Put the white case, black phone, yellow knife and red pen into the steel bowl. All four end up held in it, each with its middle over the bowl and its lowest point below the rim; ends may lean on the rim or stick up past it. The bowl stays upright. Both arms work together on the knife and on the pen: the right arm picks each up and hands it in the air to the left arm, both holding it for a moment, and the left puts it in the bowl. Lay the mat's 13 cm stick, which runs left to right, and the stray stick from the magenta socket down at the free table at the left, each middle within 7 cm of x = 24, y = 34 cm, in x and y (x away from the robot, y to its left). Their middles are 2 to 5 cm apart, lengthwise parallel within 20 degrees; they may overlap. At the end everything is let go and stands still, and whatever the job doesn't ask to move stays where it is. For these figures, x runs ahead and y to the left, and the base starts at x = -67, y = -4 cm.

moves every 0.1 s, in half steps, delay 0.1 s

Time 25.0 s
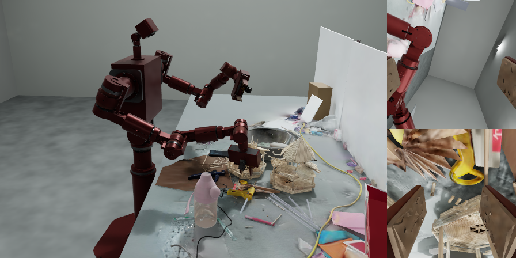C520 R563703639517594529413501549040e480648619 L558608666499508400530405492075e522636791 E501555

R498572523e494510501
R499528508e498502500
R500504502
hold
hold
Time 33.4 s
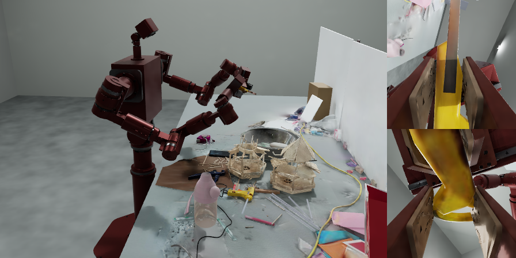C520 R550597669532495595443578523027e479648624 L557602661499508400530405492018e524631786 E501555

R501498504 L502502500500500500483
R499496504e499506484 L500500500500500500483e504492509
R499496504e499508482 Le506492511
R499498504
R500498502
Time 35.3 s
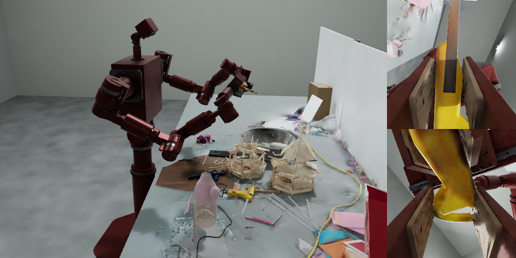C520 R550595669533496594442578523037e479648620 L558601661499507400530405493018e525629787 E501555

R500502500500500500515
hold
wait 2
R496494491
R494490481
R494488477
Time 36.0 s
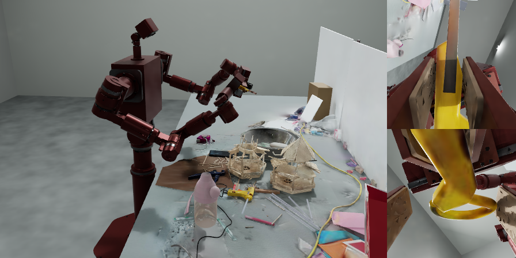C520 R549595669532496595443579523063e479648620 L558602661499507400530405493018e525629787 E501555

R494488479
R494490481
R496494489
R491482475
R487468460
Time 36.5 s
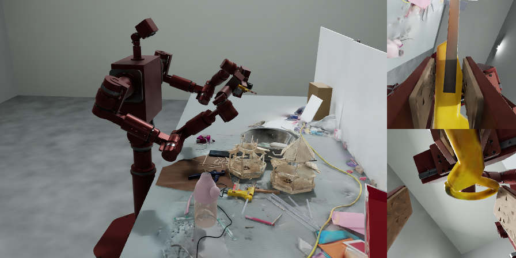C520 R548592664532495595443578523063e480647617 L558602661499507400530405493018e524629787 E501555

R489472461500500500494
R491482473500500500494
R496492487500500500489
R499498496500500500489
R500500500500500500489
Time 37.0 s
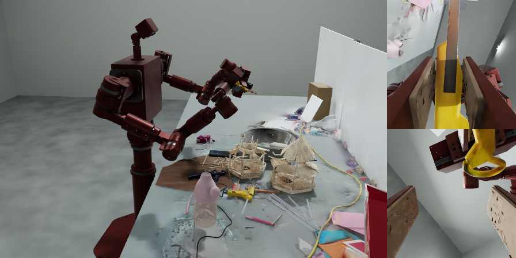C520 R546587657532495595442578523051e482644613 L558602661499507400530405493018e524629787 E501555

R500500500500500500489
R500500500500500500489
R500500500500500500489
R500500500500500500489
R500500500500500500492
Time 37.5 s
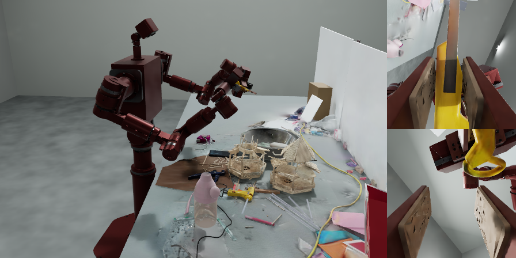C520 R546587657532496595442578523030e482644613 L558602661499507400530405493018e524629787 E501555

hold
hold
hold
L511520506505498495490e499502506
L538572519519492480490e501506518
L573638544538486461490e503510536
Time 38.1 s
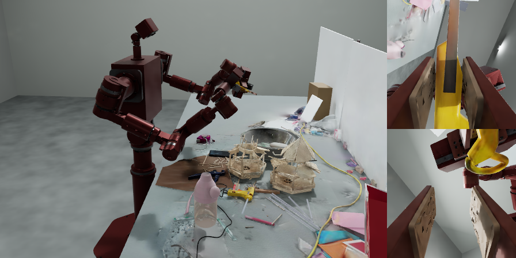C520 R546587657532496595442578523025e482644613 L559605661501511401526404490018e525630788 E501555

L604694579557482445490e501512551
L624728622572484438490e499514561
L630742665585490434490e498514565
L625736703592496436490e494514568
L611710726593502444490e492514567
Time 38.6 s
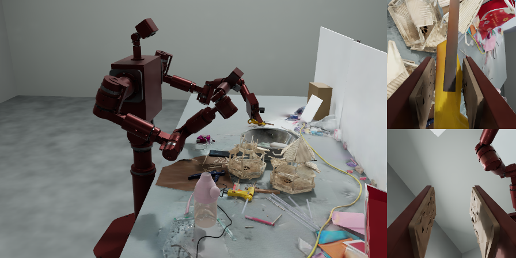C520 R545587657532496595442578523025e482644613 L589660691531559425481427435018e524633802 E501555

L591674727591508453490e489512561
L568632707581510465490e489510553
L544590665561508477490e491506540
L524548599536506487490e494504525
L509518539513504496490e498502511
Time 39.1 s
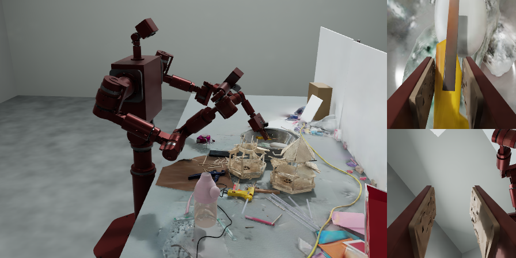C520 R546587657532496595442578523025e482644613 L608697742553581473461495408018e522635815 E501555

L501504506
hold
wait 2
L500512500
L500524500
L500530502502498500490
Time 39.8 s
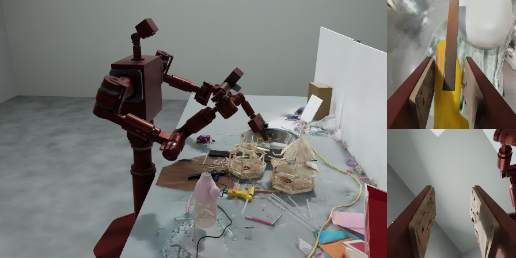C520 R546587657532496595442578523025e482644613 L608699745554581475460499409018e521636816 E501555

L500528500
L500518500
L500506500500500500516
L500502500500500500516
L500500500500500500507
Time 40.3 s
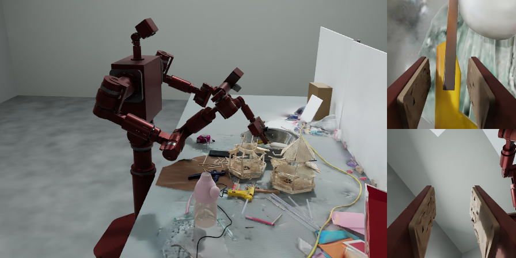C520 R546587657532496595442578523025e482644613 L609704745554581476460500408035e521637816 E501555

hold
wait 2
L488456500
L477410498
L479398475492500501540
L477406451485502507540
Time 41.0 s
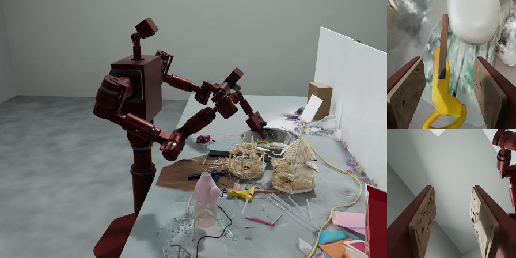C520 R546587657532496595442578523025e482644613 L605693744554581475460499408046e522634818 E501555

L476412437481502508516
L478414433479502508500
L475418431479502510500
L473418430479502510500
L471428432474502511500
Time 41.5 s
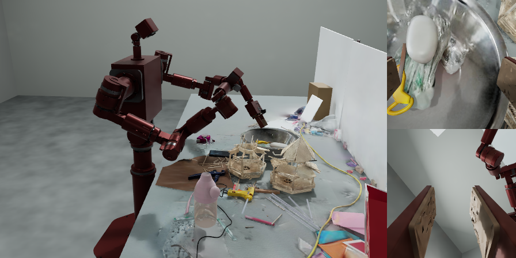C520 R546587657532496595442578523025e482644613 L599670728547579461459480411074e526627815 E501555

L472436436468502514500
L470440438466502514500
L468442437466502514500
L468442437466502514500
L468442437466504514500
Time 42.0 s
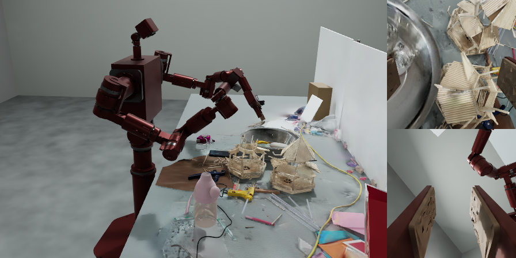C520 R546587657532496595442578523025e482644613 L590652709536568436463447424074e526626812 E501555

L468442437466504514500
L468442437466502516500
L467442439466502516500
L466442437464502515500
L468442437466502514500
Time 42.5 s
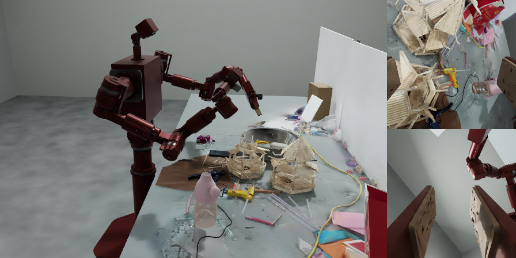C520 R546587657532496595442578523025e482644613 L583637694527550418469424443074e526629808 E501555

L469442439466504516500
L469442439466504514500
L468442437466502514500
L466442437466502516500
L467442439466504516500
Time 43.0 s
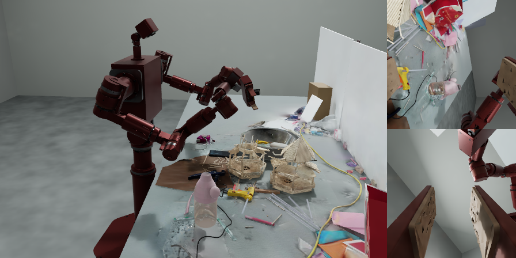C520 R546587657532496595442578523025e482644613 L574622678519525405480406471074e524634800 E501555

L469442439466504514500
L469442439466502514500
L479468465479502510500
L494492491494500503500
L502500500
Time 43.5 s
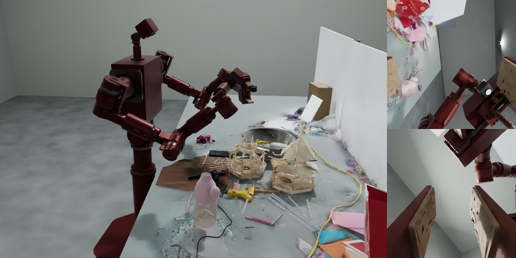C520 R546587657532496595442578523025e482644613 L567609665515502401490401496074e520639790 E501555

hold
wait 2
R506508499498502500500e500502498
R522532496487508498500e497506492
R543566488475516496500e493510483
R563600478464522494500e489516476
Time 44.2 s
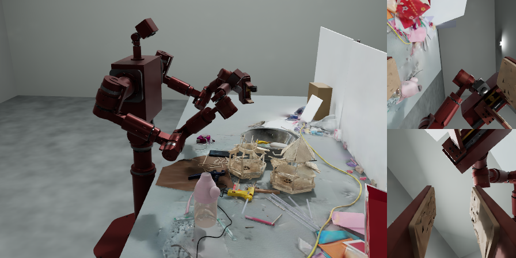C520 R548592657536501593444581520025e482645611 L568609665516503401490401496074e520639790 E501555

R574630462452526494500e484520470
R577656441442528494500e481522465
R572676418432526494500e478526459
R564692393422522496500e474526456
R549696367416518497500e471526454
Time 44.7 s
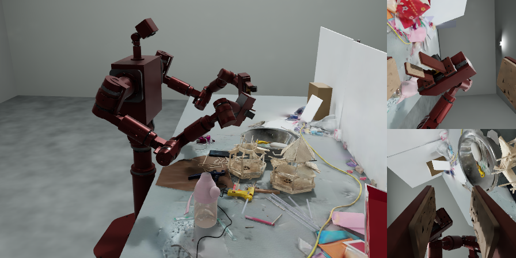C520 R569636638558547566452586481025e476651602 L568609665516503401490401496074e520639790 E501555

R529692346413512500500e467528453
R508680330410506506500e467524453
R490660321410500510500e467522455
R474634324417496513500e466520459
R465610332424494516500e467518463
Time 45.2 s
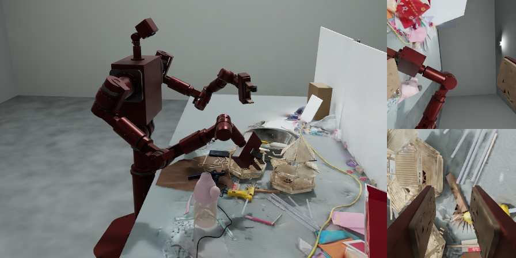C520 R571680594557582509449543426025e468657590 L568609665516503401490401496074e520639790 E501555

R461584351434492518500e472514467
R461560377446492518500e477510474
R469538410460492513500e482508481
R482520448477496508500e490504488
R492508481492500503500e497500494
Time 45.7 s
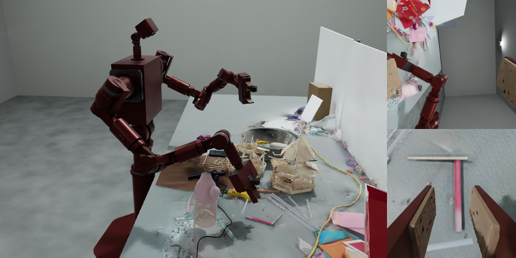C520 R563694567547585476451502413025e463660584 L568609665516503401490401496074e520639790 E501555

R499502496
hold
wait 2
R497536505503498506500e499504504
R490606512509500515500e499510516
R484620513509500517500e499510518
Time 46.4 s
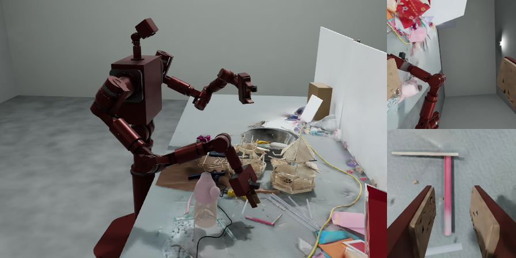C520 R561701564543587475451500413025e462660584 L568609665516503401490401496074e520639790 E501555

R490562512504498509500e500506510
R499512504
hold
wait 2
R500512500
R502524500
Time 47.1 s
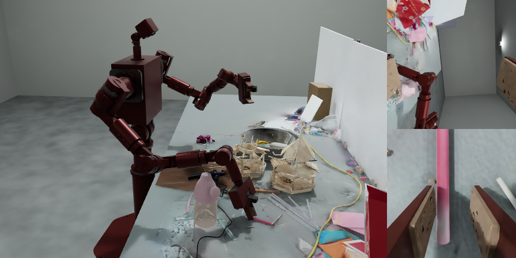C520 R560713566538590478451499413025e461661586 L568609665516503401490401496074e521639790 E501555

R502520502502502500500
R500508502502502500475
R500502500500500500476
R498504509500498502491
R499498504500500500491
